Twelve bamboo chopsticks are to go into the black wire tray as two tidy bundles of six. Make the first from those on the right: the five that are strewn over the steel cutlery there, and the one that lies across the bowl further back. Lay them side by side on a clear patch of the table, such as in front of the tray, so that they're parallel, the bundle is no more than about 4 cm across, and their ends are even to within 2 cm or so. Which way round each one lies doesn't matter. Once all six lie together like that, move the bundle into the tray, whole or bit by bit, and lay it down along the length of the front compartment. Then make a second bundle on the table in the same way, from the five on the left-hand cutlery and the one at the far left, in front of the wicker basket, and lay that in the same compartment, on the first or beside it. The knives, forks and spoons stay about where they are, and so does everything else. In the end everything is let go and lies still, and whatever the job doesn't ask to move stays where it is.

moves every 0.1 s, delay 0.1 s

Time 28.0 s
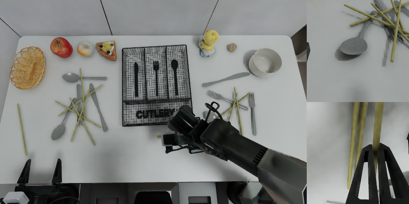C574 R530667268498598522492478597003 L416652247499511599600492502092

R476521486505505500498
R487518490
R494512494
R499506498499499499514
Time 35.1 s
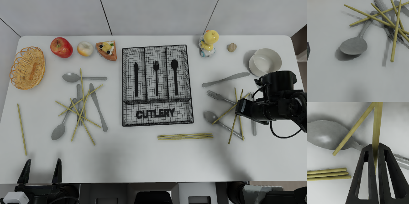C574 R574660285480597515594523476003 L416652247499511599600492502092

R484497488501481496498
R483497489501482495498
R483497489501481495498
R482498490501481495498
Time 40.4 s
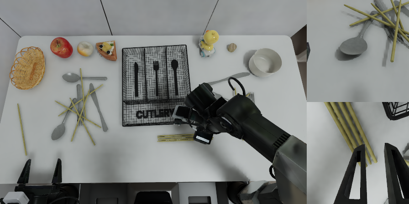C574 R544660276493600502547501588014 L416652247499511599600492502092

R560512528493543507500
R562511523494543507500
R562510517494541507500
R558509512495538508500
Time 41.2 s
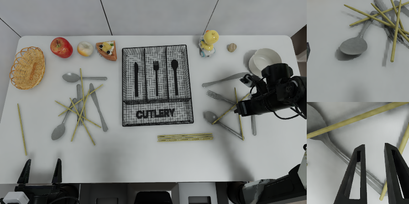C574 R581666288475597503596524512014 L416652247499511599600492502092

R510502500499505501500
R503501500
hold
hold
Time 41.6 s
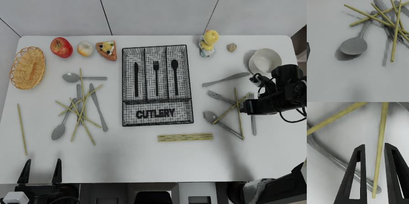C574 R583666288475597504596525508014 L416652247499511599600492502092

hold
R500508499
R500516500
R500517499
R500515498
R500511499
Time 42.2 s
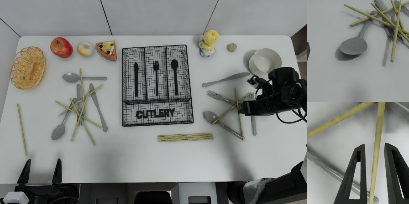C574 R584672289475597504596525508014 L416652247499511599600492502092

R500508499
R499505500500501500486
R499502499500501500486
R500500499500500500495
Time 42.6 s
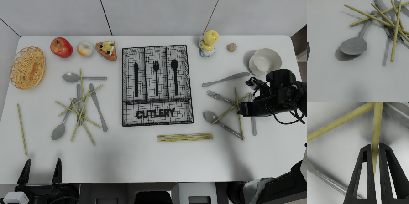C574 R584674288475597504597525507004 L416652247499511599600492502092

R500500499
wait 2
R500493499
R500486500
R500468502
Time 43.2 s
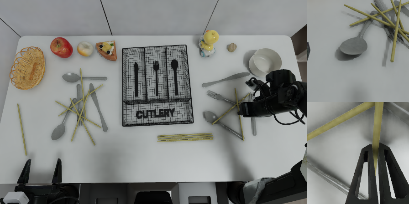C574 R583672288474597502596526507004 L416652247499511599600492502092

R500453503
R501465504
R501485503
R500497500
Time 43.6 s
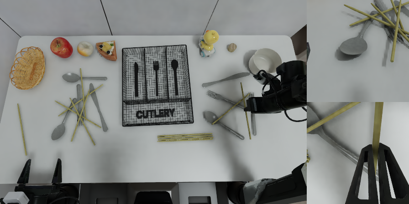C574 R583660289475597504597525507004 L416652247499511599600492502092

hold
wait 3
R493500494501493498497
R485500489501485496497
R478499486502481494497
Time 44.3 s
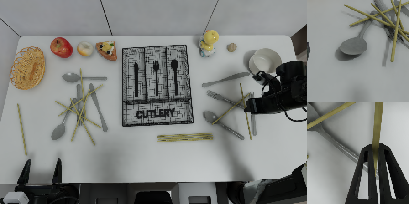C574 R582661286476597502596523515004 L416652247499511599600492502092

R476498486504481494497
R476497486504481495497
R476496486504481495497
R476497487505481495497
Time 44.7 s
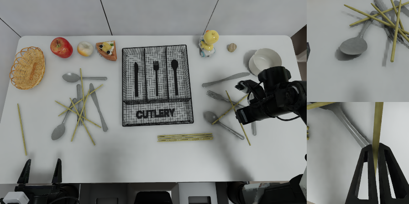C574 R574661281484599500591515539004 L416652247499511599600492502092

R475498487505480495497
R475498487505480495497
R475498488505480495497
R475499488505480495497
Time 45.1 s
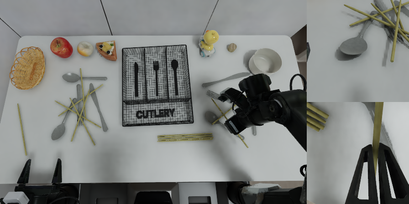C574 R566661276491600502579506561004 L416652247499511599600492502092

R474499488505480495497
R474500488504480496497
R474500488505480496497
R474501489505481496497
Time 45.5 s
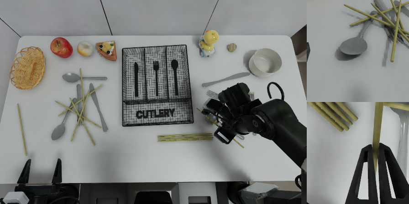C574 R557661272497600506561497579004 L416652247499511599600492502092

R474501488505480496497
R474502489505480496497
R474503489505480496497
R473504489505480496497
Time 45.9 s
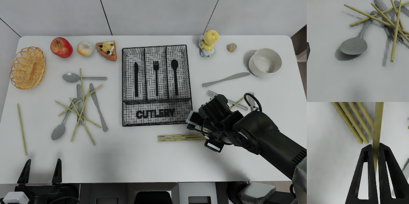C574 R548662268500599513539488591004 L416652247499511599600492502092

R474506489504480496497
R474508489504480497497
R474510490504480496497
R475514490505481496497
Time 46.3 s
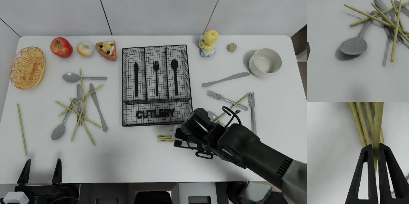C574 R539664265500598520514480597004 L416652247499511599600492502092

R475517490505481497497
R481523491503488497497
R487525493503495498497
R494520496
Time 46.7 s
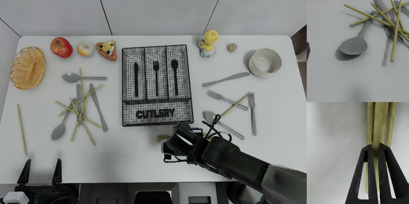C574 R532671262498596526497474596004 L416652247499511599600492502092

R498512497
R499505499500500500514
R499503500500500500511
R499496500500500500508
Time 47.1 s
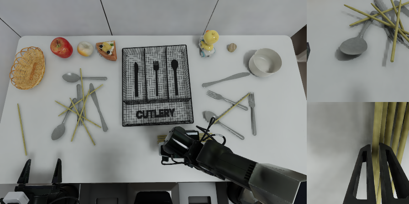C574 R531674261499597526496474596014 L416652247499511599600492502092

R499489500
R499477500496500500500
R498469500492500501500
R497464503492500502500
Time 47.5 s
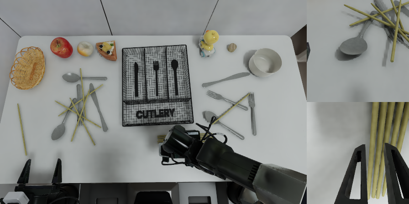C574 R531667260500598520495480598014 L416652247499511599600492502092

R499465504492501501500
R499479504495501500500
R498493504
hold
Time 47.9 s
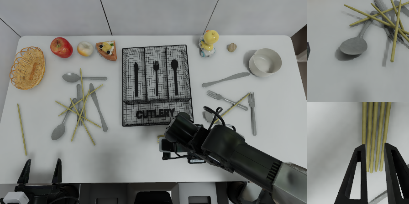C574 R531658261500599513496487599014 L416652247499511599600492502092

hold
hold
hold
R500500502
R502500505499499500500
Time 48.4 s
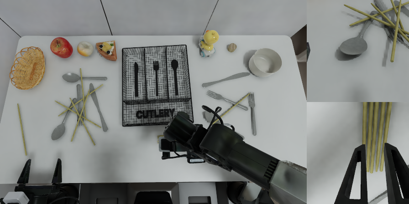C574 R531658261500599513496487599014 L416652247499511599600492502092

R505501510499497498500
R509502516499496497500
R512503520499496496500
R515503524498496496500
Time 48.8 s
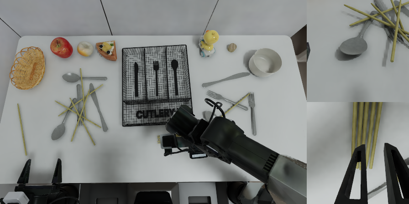C574 R533658266502599511488489599014 L416652247499511599600492502092

R519504528497495495500
R523505531496494494500
R526507532495494494500
R530508532495494495500
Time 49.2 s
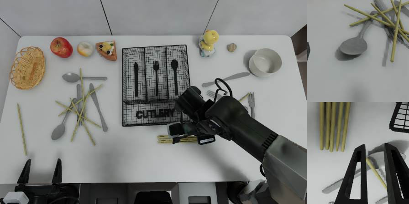C574 R541658276507599508475494597014 L416652247499511599600492502092

R534508532494493495500
R538508531493493495500
R541509530493494496500
R543510527492494497500
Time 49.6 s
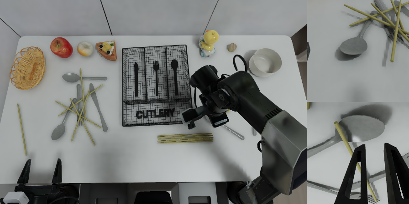C574 R553660288512599502461503592014 L416652247499511599600492502092

R545510524492494497500
R545510521492494498500
R545511518492494499500
R543510514493495500500
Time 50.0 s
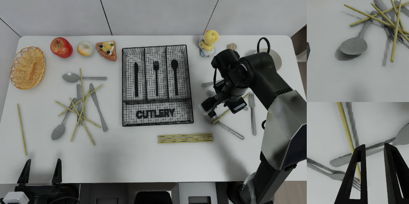C574 R569663296515599494450513585014 L416652247499511599600492502092

R541510511493496500500
R537508508494496501500
R532508506495497501500
R526507504496498501500
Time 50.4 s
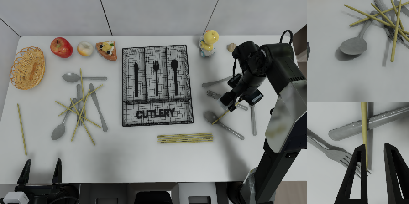C574 R582665300514598487443519580014 L416652247499511599600492502092

R520505502496498500500
R513503501
R506502501
R502502500
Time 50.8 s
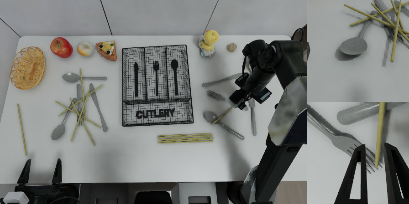C574 R587666301514598484441521578014 L416652247499511599600492502092

hold
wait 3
R500509500497500500500
R500518500494500501500
R500520501495500501500
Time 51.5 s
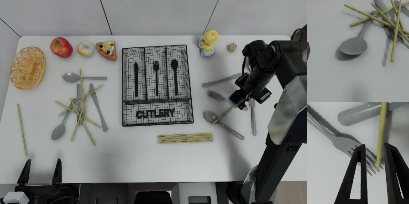C574 R587668300514597481441524577014 L416652247499511599600492502092

R500519500496500500500
R500513500
R500509499
R499505500500500500487
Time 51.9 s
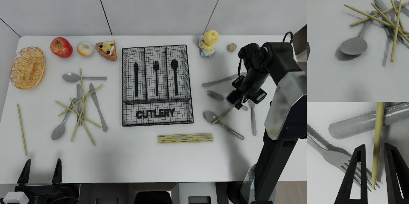C574 R588674301514597478441526577014 L416652247499511599600492502092

R499502500500500500487
R499500500500500500495
hold
hold
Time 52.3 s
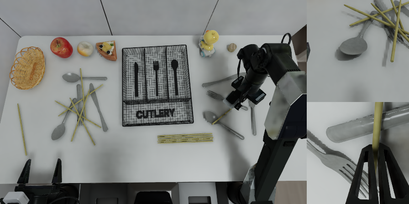C574 R588674301514597478441526577003 L416652247499511599600492502092

hold
R500493500
R500486500501500500498
R500468501509500500498
R500452501516500499498
R500459500513500499498
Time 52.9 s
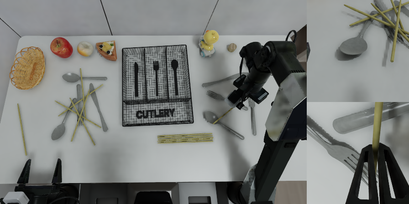C574 R588666301514598485441521578003 L416652247499511599600492502092

R500476500508500500498
R500493500
hold
hold
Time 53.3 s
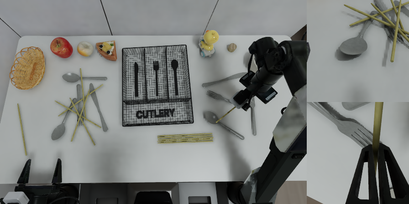C574 R588660301515599491441516579003 L416652247499511599600492502092

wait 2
R489500490502505502498
R477501480505509503498
R471498473506508504498
R470494472508508504498
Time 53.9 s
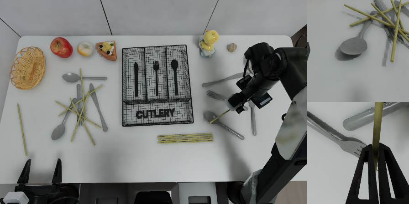C574 R582663295511599493450512586003 L416652247499511599600492502092

R471494472509509504498
R471496472509508504498
R470497472509508504498
R470498472509508504498
